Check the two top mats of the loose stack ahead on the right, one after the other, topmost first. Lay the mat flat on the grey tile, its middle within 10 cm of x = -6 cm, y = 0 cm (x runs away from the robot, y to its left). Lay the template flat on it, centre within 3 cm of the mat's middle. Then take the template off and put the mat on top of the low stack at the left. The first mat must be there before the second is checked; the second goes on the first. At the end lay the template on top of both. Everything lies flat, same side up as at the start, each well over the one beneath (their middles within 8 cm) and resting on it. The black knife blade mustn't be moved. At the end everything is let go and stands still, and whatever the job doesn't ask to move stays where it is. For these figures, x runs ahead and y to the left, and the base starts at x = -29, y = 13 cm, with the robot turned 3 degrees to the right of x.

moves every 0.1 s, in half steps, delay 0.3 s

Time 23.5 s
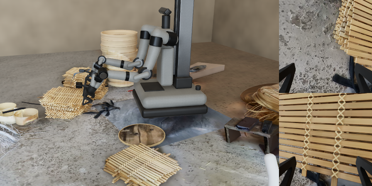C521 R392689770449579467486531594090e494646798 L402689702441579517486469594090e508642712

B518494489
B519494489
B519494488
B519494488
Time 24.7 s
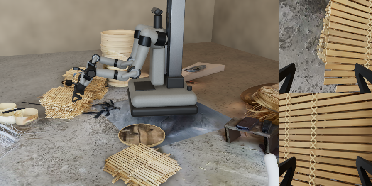C521 R377689784447579470493531595090e482646805 L382689716442579521493469595090e489642718

B518494488
B518494489
B518494488
B519494489
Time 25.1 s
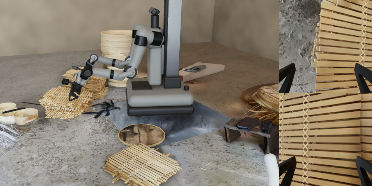C521 R372689789446579472495531595090e477646807 L375689721443579523495469595090e482642720

B514496492
B509497496
hold
hold
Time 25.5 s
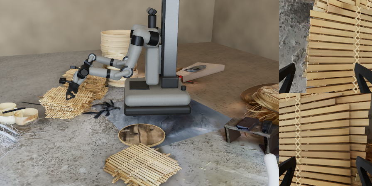C521 R368689793445579473497531595090e474646809 L370689725443579524497469595090e477642722

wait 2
R500512500 L500508500
R502522500 L500512498
R504538498 L502520498
R506546500 L504528498
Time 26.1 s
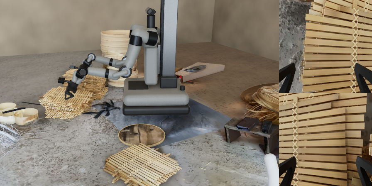C521 R367689795445579473498531595090e472646810 L368689727443579524498469595090e475642723

R508548500 L506528500
R508540500 L506524498500502500500
R504522498e506506492 L504516498
R502508498e506506492 L504512498
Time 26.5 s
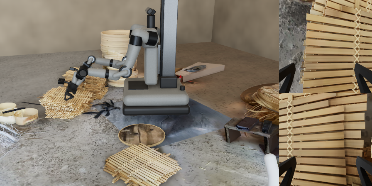C521 R366695795444579474499530595090e473646810 L368691726443578524497469595090e475642723

R502502492 L502508500
R502502496 L502508500
R502502496 L502506500
R502502494
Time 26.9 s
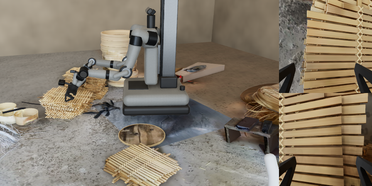C521 R367699795445579475498529596090e473647810 L368693726442578524498469595090e476642723

R500500496
hold
hold
hold
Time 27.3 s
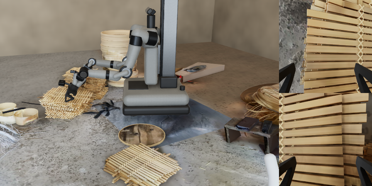C521 R367699795445579475498529596090e473647810 L368693726443578524498469595090e476642723

hold
R500506500
R500504500
R500504500
R500504500
R500518500
R500520500
R502518502
R500510504
R500512504
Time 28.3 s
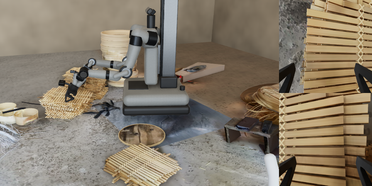C521 R367700794445579474498530595090e473647810 L368694726443578524498469595090e476642723

R500516504
R500514504
R502516502
R506516502
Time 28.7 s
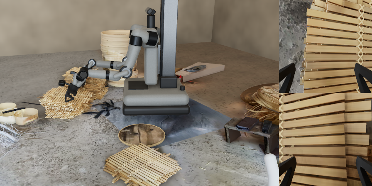C521 R367701794444579473498531595090e473647810 L368694726443578524498469595090e476642723

R506516502
R508518502
R508518502
R508520502
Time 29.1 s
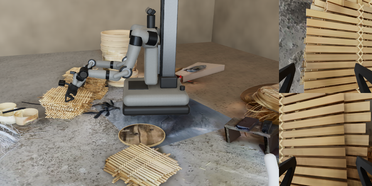C521 R366701794444578473498531595090e473647810 L368694726443578524498469595090e476642723

R508518502
R508518502
R508518502
R508518502
R510516503
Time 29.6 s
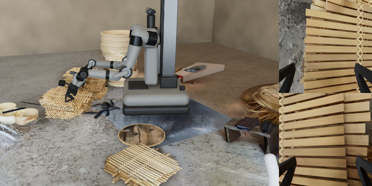C521 R366701794443578473497531595089e473647810 L368694726443578524498469595090e476642723

R500500500500500500500
hold
hold
R502504502
R502504502
R502504502
R502504502
R502504502
R502504500
R502504500
R502504502
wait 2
R502500500 L500504500
R502498500 L500508500
R506500498500500498500 L500524502
R506500498500500496500 L500538504
R505502488 L501532514
R499500478 L501514524
R498498472 L496502532
